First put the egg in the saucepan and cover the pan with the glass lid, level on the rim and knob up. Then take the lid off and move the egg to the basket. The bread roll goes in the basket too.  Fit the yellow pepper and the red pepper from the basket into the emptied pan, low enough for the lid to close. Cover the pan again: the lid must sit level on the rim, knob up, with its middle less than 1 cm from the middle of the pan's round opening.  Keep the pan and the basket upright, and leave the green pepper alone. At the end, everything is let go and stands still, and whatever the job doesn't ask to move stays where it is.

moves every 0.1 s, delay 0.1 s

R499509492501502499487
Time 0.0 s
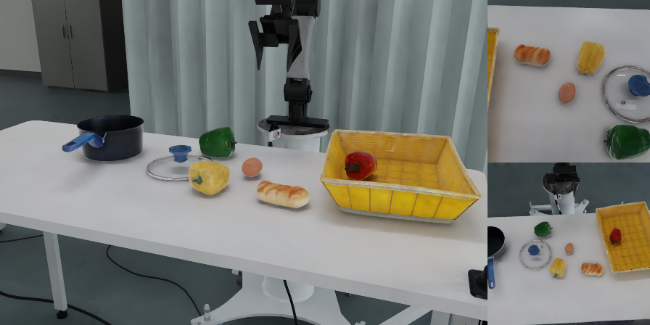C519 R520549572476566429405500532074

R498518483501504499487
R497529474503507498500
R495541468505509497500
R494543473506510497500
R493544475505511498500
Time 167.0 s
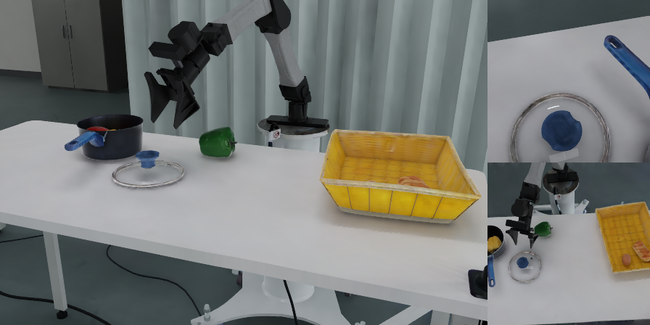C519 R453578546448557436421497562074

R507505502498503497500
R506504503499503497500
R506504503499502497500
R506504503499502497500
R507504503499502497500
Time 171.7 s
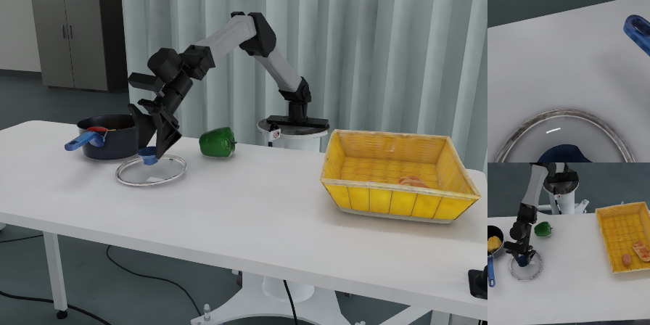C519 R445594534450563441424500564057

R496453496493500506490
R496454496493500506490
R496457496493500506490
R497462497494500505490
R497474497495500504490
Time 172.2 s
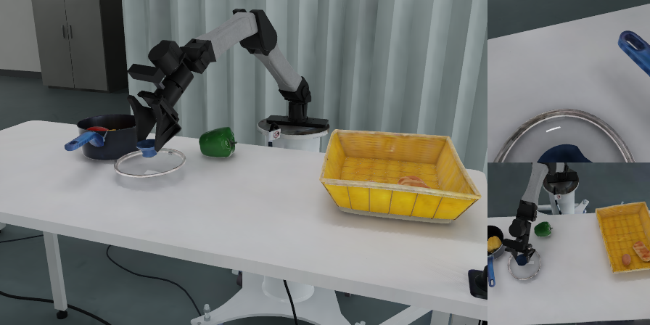C519 R444587533448560439424499564057

R498490498498500502490
R499505499
R499512499
R499512500
R500512499
R499512500
R499512500
R500512499
R500511499
R500511500
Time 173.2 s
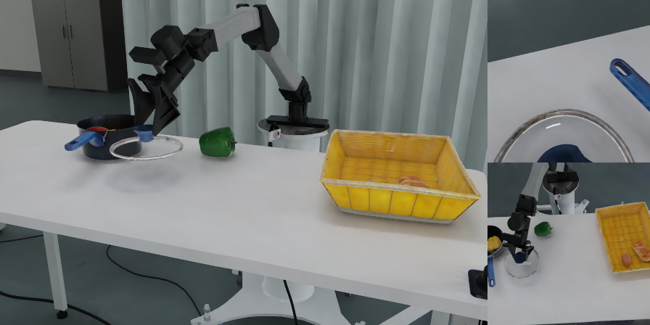C519 R444579533446556437424499565057

R500510500
R500507500
R500503500
hold
hold
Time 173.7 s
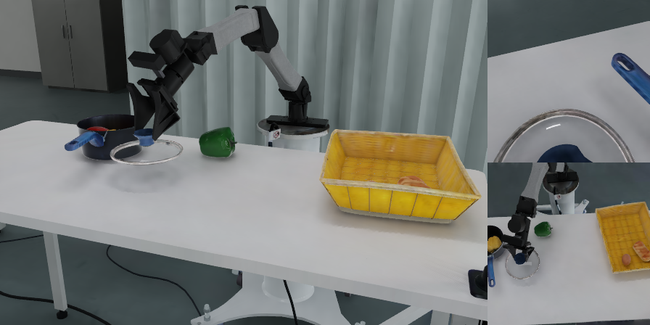C519 R444581533447557438424499565057

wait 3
R497488505499501500490
R492475510
R490457515498503501490
R489439517497503501490
R486430522496504501490
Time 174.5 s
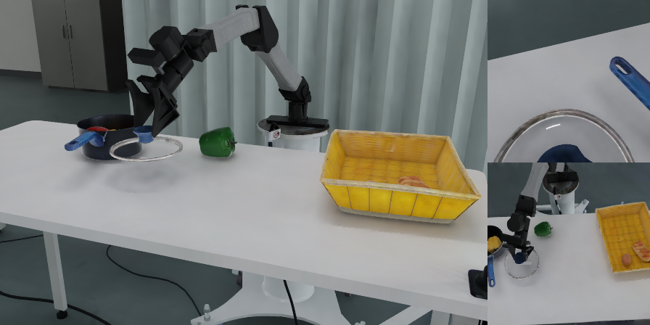C519 R443578533446557438424499565057

R487429527496504501490
R489437532497505500490
R492447536499505498490
R492455540499505497490
R490459543498506497490
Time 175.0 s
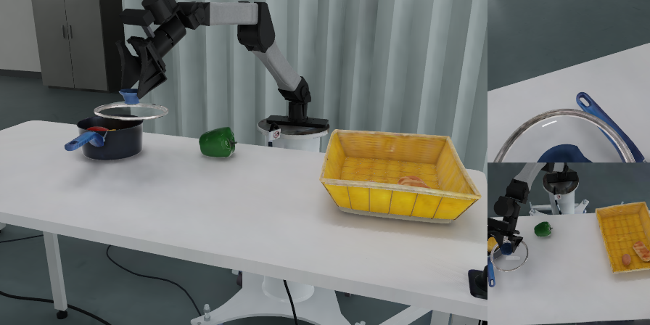C519 R435556540440550438428499570057

R492471538499505496490
R494478541499505495490
R494477540497505497490
R493483540495506498490
R491485543495506498490
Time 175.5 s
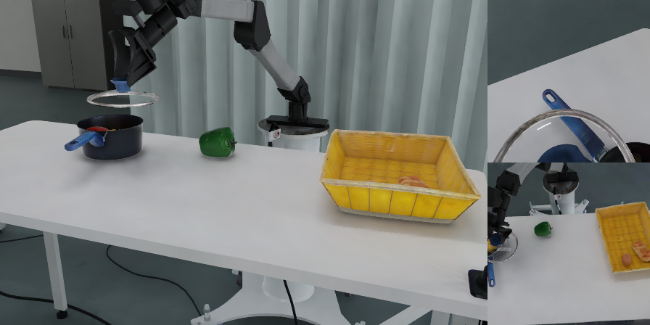C519 R428555553436554445435500576057

R485482541493507501490
R480478538491507503490
R482477534491506503490
R480478530491506502490
R479480527492505501490
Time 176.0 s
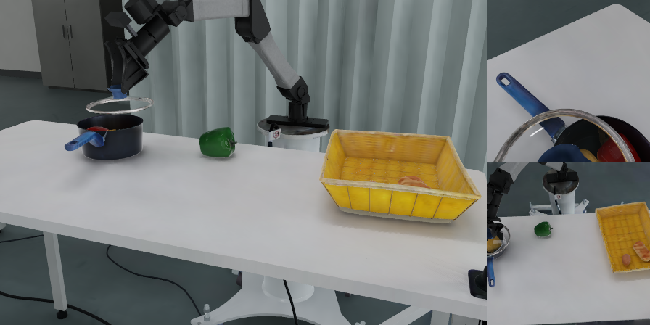C519 R420562569433558454444502583057

R480482523492505501490
R482490518493504500490
R484495511494502499490
R487499505494501499490
R489502502495500498490
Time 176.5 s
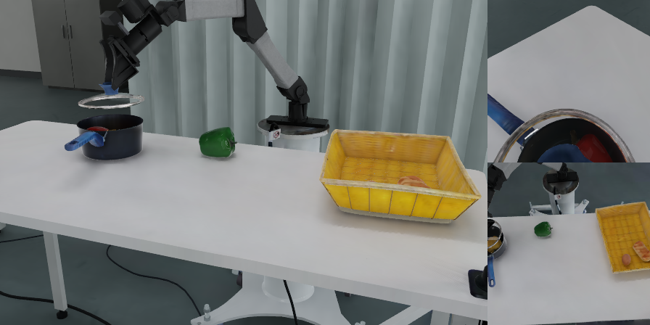C519 R413562579429557457451505587057

R493501501496500498490
R494499501496500499490
R496497501495500499490
R497497501495500500490
R497500501495500499490
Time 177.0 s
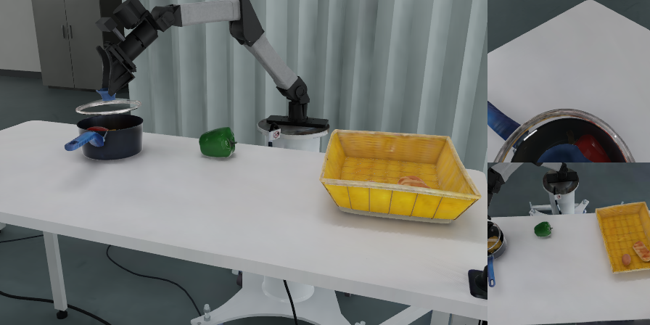C519 R411565579430557458452506588057

R497504502496499499490
R499506503497499498490
R500505503497499498490
R501503503497499498490
R501501502497499498490
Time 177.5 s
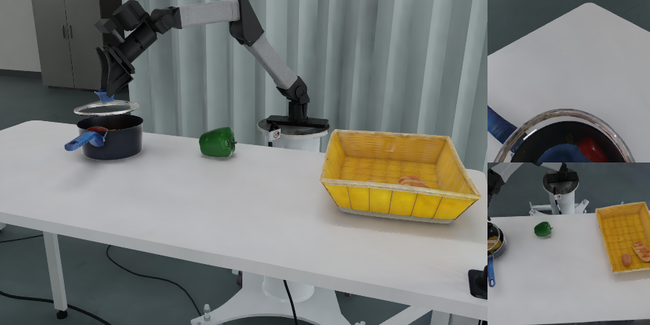C519 R410567579429556457452507588057

R501499502497499498490
R501498502497499498490
R501498502497500498490
R501498501
R502498500
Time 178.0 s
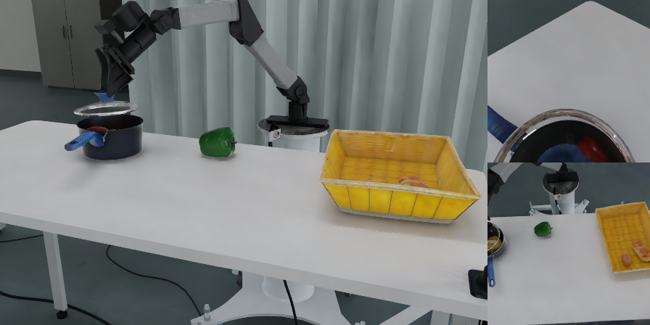C519 R409567580430556456452509587057

R502498499
R502499499
R501498500
hold
hold
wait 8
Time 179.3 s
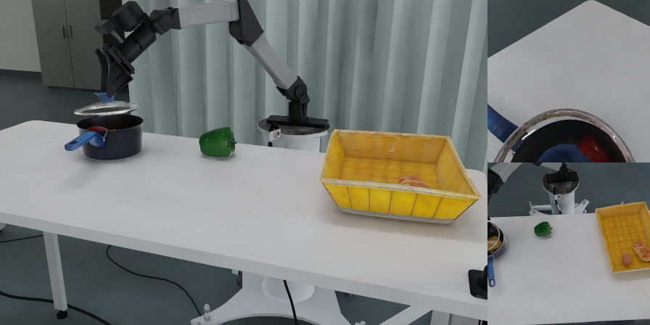C519 R410567580431557455452510587057

hold
R500498500
R500497500
R500497500
R500500499
R500503499
R500505498501499501490
R500508499
R500510499
R500513499
R500512499
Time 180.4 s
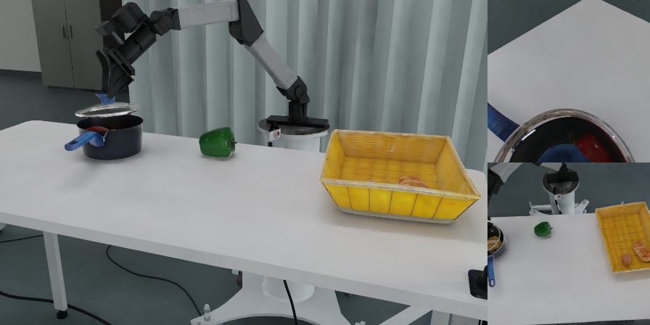C519 R410569580432558456452510587057

R498509498
R498506498499499503490
R497505498499499504490
R498505498499499503490
R498503498499499503490
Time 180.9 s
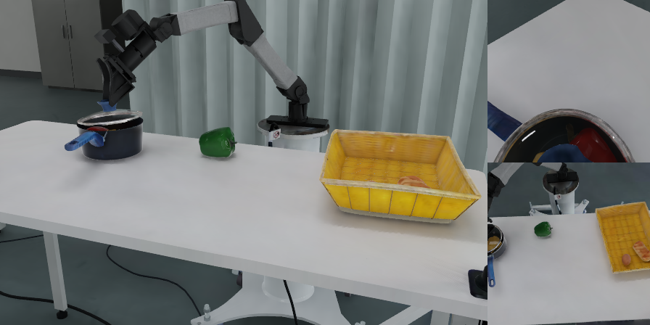C519 R410574580432559456452510587057

R499501498499500503490
hold
hold
hold
hold
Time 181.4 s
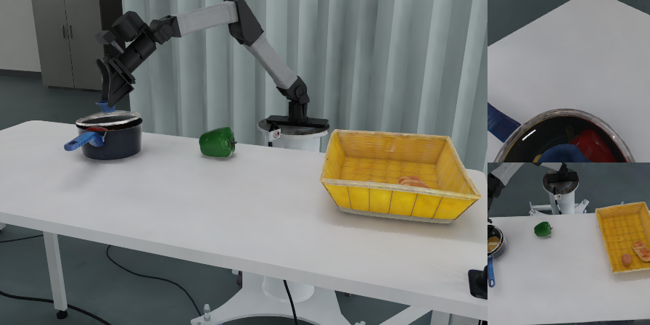C519 R410574580431557455452510587057

hold
hold
hold
hold
hold
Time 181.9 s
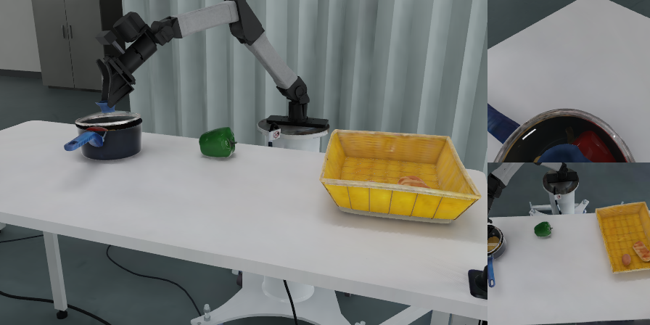C519 R410574579431556455452510587057

R500500504
R497500507501501499490
R496500509
R495500510
R496500510501502499490
R495500511
R495500511
R495500511
R495500511501502499518
R495500511501502499518
R495500511501502499517
R495500510
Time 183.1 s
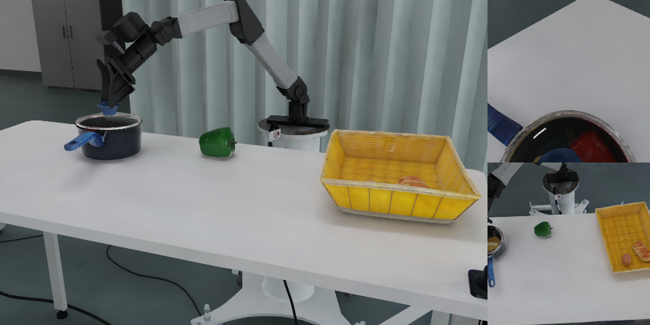C519 R410574580431556455452510587074

R496500509
R498500506
R499502504
R507497506504500501500
R515491507507500503500
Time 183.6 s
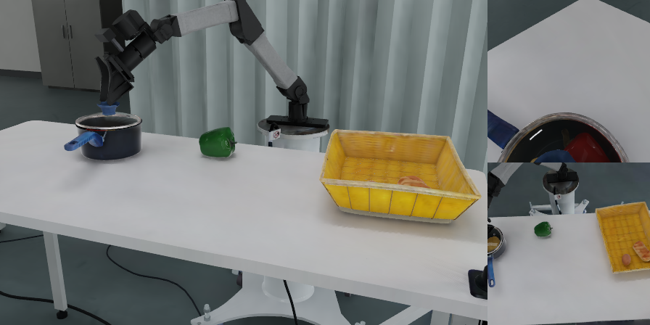C519 R409572581430556456453510587074

R524483512509500503500
R531477514510500504500
R534477514508499502500
R536483513507499499500
R534493509506498497500
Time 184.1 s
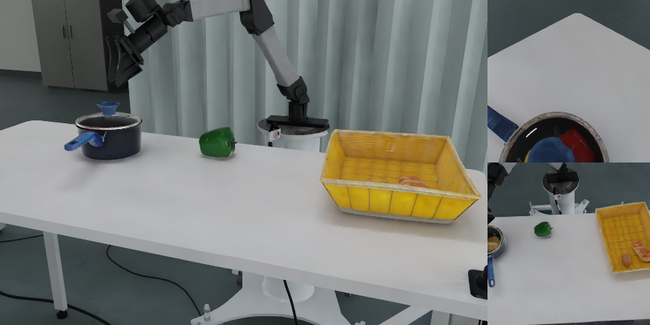C519 R415559587424552460455503589074

R532502508506498495500
R525514503506498494500
R518521500506498494500
R513525497506497494500
R513526496506497494500
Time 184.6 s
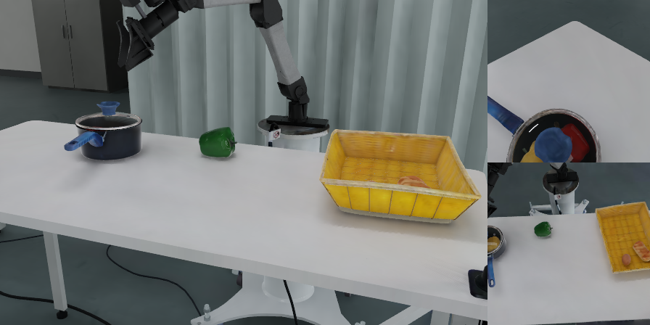C519 R420551591423551461455502589074

R512524496505497495500
R511523495505497495500
R509518496504498496500
R505509497502499498500
R501505500
